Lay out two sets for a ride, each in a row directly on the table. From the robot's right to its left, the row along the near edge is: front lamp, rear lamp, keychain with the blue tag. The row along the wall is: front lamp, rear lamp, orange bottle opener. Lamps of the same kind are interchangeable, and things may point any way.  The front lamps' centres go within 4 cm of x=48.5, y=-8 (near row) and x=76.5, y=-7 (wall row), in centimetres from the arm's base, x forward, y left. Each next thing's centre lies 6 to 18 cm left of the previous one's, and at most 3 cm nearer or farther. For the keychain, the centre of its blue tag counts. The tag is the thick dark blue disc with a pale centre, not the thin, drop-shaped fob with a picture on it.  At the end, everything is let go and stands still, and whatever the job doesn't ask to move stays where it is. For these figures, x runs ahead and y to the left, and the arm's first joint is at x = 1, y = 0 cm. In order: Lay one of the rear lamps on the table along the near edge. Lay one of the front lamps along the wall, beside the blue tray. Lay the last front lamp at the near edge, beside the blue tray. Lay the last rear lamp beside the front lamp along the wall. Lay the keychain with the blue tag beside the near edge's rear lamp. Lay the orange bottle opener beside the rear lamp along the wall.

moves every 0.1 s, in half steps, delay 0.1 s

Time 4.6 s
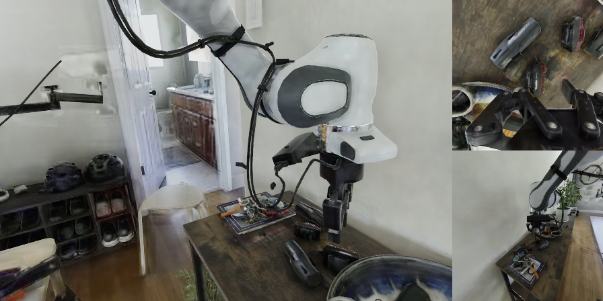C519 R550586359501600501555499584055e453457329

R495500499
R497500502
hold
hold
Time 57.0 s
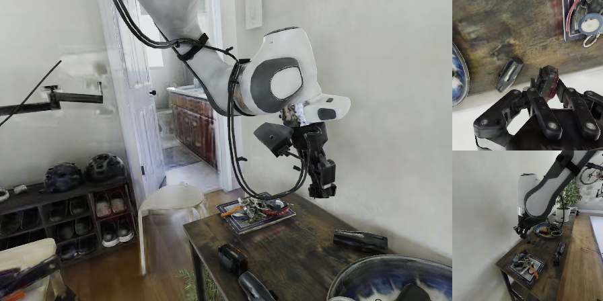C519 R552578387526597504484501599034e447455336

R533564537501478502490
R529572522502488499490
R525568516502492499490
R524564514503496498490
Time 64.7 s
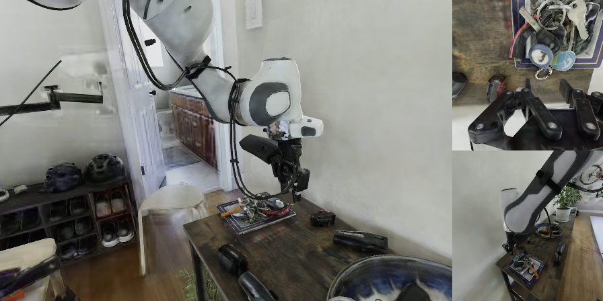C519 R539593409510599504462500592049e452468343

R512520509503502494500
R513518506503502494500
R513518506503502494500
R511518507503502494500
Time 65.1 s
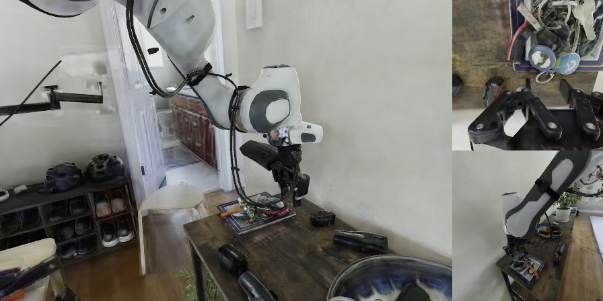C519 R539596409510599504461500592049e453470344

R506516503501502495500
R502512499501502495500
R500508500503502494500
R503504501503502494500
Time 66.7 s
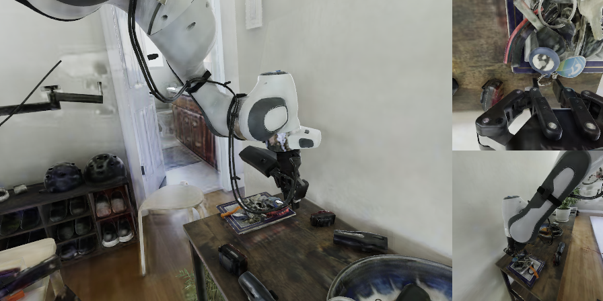C519 R540599409513599505462500593028e453471345

R495498496
R495498496
R495498496
R496500498
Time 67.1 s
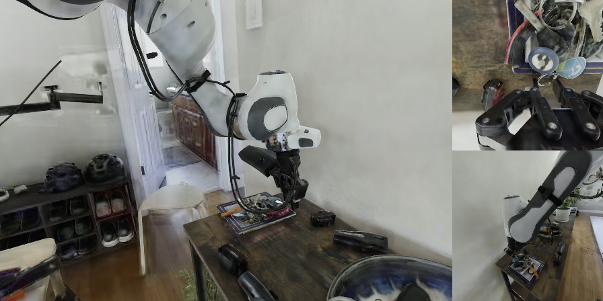C519 R540598409513599505462500593028e453470345

hold
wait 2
R495474496
R488448491
R488408491
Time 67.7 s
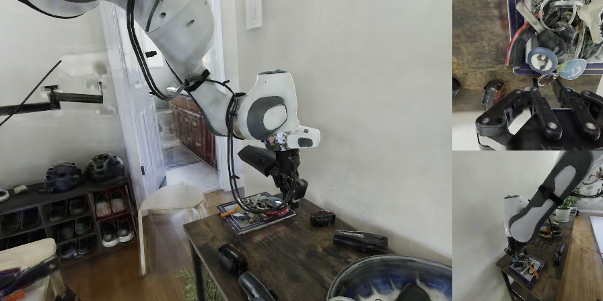C519 R539598408513599505462500593028e452469344

R490372494
R461370481
R429382469
R403424456504498500490
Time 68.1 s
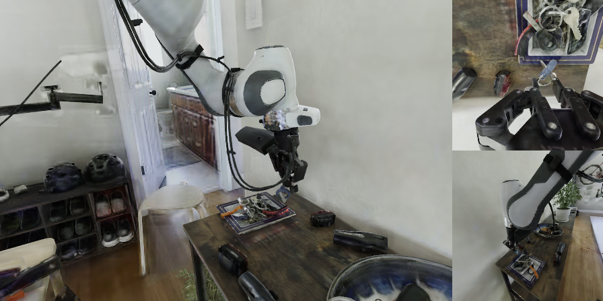C519 R537583407513599504462502593028e448460341

R393456451
R397478453505498497490
R403486456506496494490
R408488461508496493490
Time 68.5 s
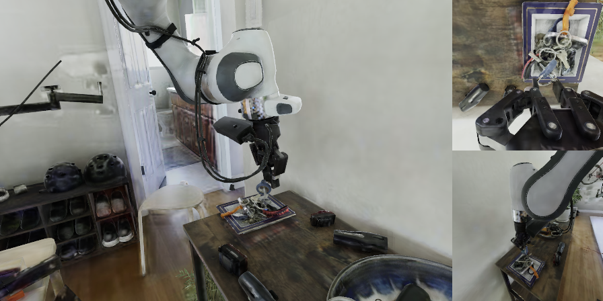C519 R523577399512599503461502592028e439448336

R414486462508496493490
R417482460508496491490
R418478462508496491490
R421478463508496491490
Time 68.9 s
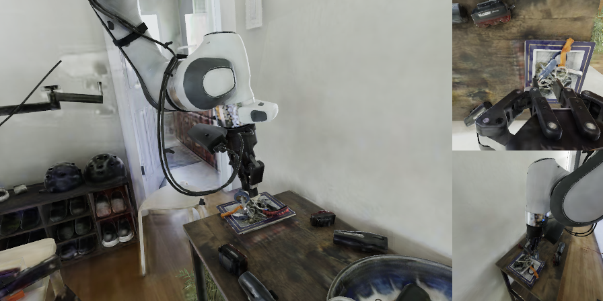C519 R509578391512599504460502591028e432440331

R421476463508496491490
R422476464508496491490
R424476465507496489490
R426482464507496489490
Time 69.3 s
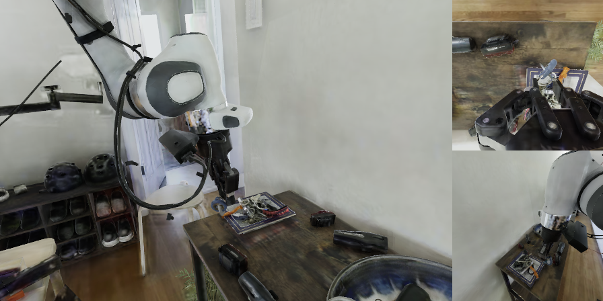C519 R496578384513599505458501591028e424435326

R427490466508498491490
R435494471508498491490
R461520485508498491490
R488544503508498491490
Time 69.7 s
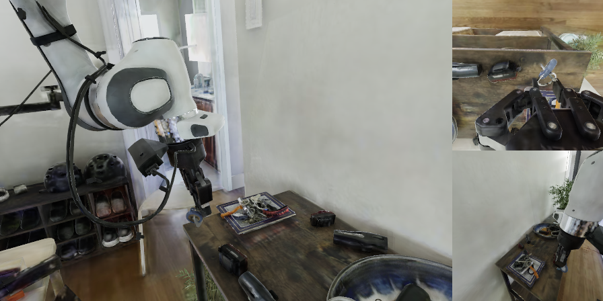C519 R483580377515599505457502590028e419431323

R507540517509498492490
R525554527509498495490
R537564536507498496490
R541566539506498494490
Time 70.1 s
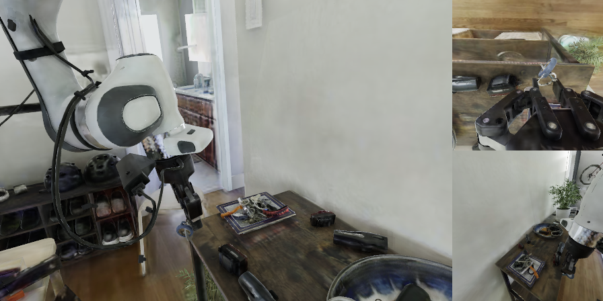C519 R479587374516598506456501590028e421433325

R544566540506498494490
R549554541506498494490
R553542541506498494490
R569528543506500494490
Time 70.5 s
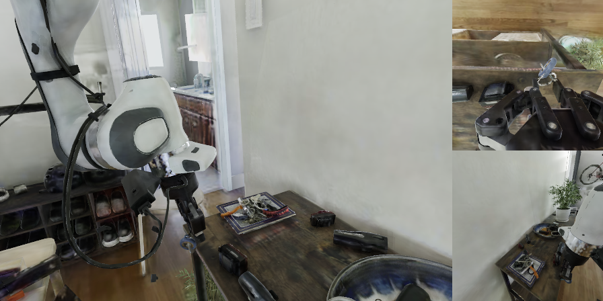C519 R480595375516599507456501590028e427438332

R580518546506500494490
R584514549506500494490
R580518546504498495490
R566520543
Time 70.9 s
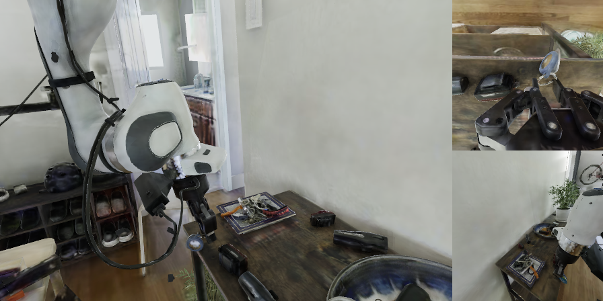C519 R486597378518598508457501590028e430441334

R557518539
R550514536
R547510533
R546508531
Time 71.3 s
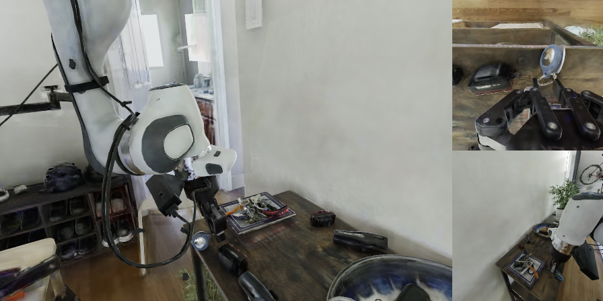C519 R491599380518598507457501590028e434443336

R537506527
R525506523
R518506520
R518506520
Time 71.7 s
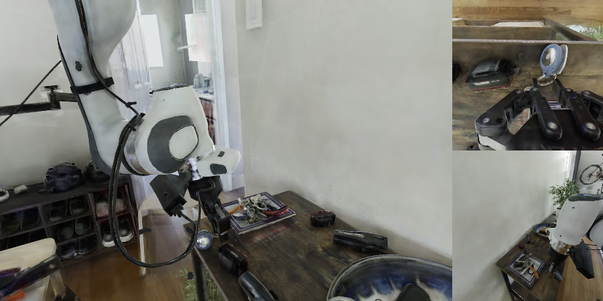C519 R493599381518598507457501590028e435444336

R518506520
R518506520
R518506520
R518506520
R517506518
R516504516
R513502511
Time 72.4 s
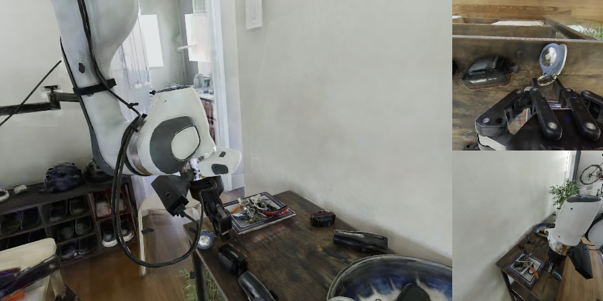C519 R493600382518598508455501589028e435445336

R508500507
R504498502
hold
R497496499
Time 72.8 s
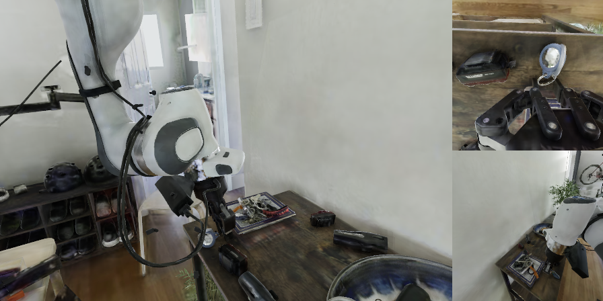C519 R495600383519598508455501589028e436446337

R497496499
R497496499
R497496499
R497496499
R497496499
R497496499
R496496498
R496498498
R496498498
R496498498
R496498498
R498498497
R498498497
hold
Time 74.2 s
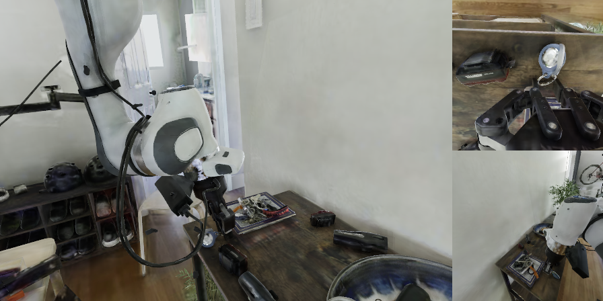C519 R495600383519598509455500589028e436446337

hold
hold
hold
hold
R502500499500500500515
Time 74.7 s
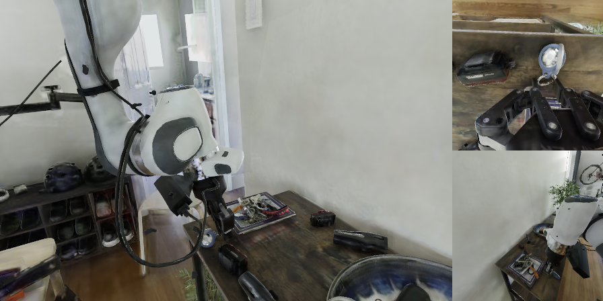C519 R495600383519598509455500589028e436446336

R502500499500500500515
R502500499500500500515
R500500500500500500508
R494474497
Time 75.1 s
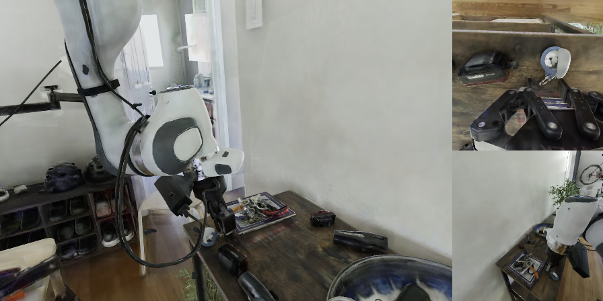C519 R495600383519598509455500590043e436445336

R489450493
R493420508500506500500
R498398524498510501500
R511408542498512501500
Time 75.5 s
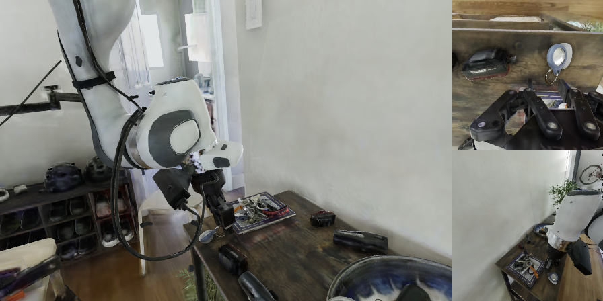C519 R495594384519598510457499590043e434443334

R516428551497510502500
R523454552497510502500
R524478542497508502500
R525492539497508502500
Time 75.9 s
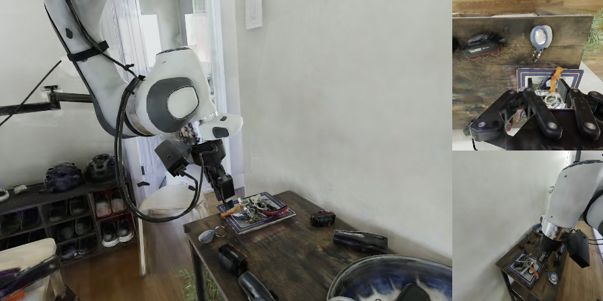C519 R496582390520598510460499592043e428437330

R521500536497508502500
R519504537497508502500
R518508538497508502500
R515510538498508504500
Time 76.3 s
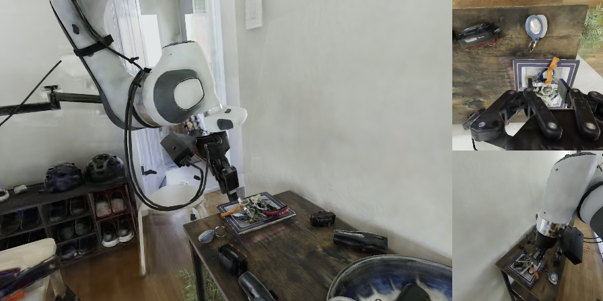C519 R499580394520597509461499592043e428438330

R514512536498508504500
R512512532497508502500
R510510529497508502500
R507510528497508502500
